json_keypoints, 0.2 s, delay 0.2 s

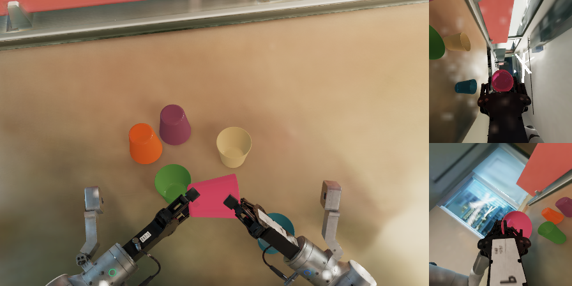R 407 -36 265, 63 69 36, 61 -15 -78, 6. L 426 34 239, 55 -83 -1, -5 -4 100, 57. Camera 177 32 974, 43 -7 -90, -16 -99 0
{"right": {"points": [331.1, -119.0, 222.4, 398.8, -34.3, 275.4, 414.3, -38.1, 255.6]}, "left": {"points": [359.9, 133.6, 239.6, 424.3, 32.0, 277.3, 428.3, 35.2, 200.4]}}

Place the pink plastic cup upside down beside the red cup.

{"right": {"points": [330.7, -119.2, 223.4, 393.3, -32.7, 282.1, 418.6, -38.9, 249.4]}, "left": {"points": [360.1, 132.7, 239.5, 424.8, 31.6, 270.4, 428.2, 33.9, 208.5]}}
